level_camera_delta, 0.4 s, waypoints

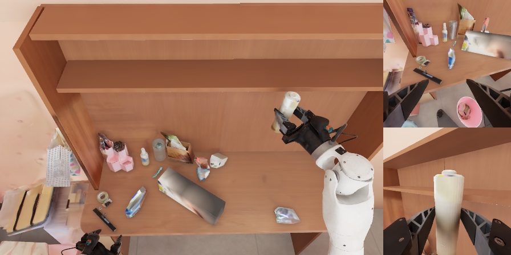R 281 632 573, -49 -3 87, 87 2 49, 44. L -299 1072 345, 23 60 77, 96 -2 -27, 80. Camera 1178, 0 78 63, 100 -1 0

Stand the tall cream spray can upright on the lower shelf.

R549404524497508496456
